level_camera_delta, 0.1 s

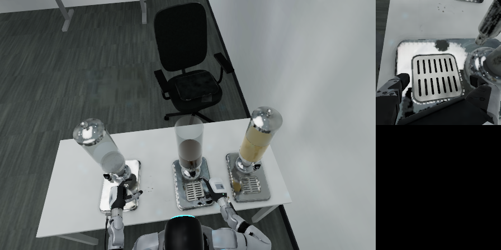R 35 1155 366, -69 71 12, 0 -16 99, 89, tips 12 83 174, 11 192 177, -1 112 105, -22 117 102, -41 127 102. L -298 1058 352, 74 31 59, -63 3 78, 78, tips 13 90 167, 18 189 178, 17 112 102, 38 117 97, 57 126 94. Camera 1242, -2 83 56, 100 3 0

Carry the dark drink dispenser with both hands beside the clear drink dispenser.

R504498521499503502497 L523508512500504501496
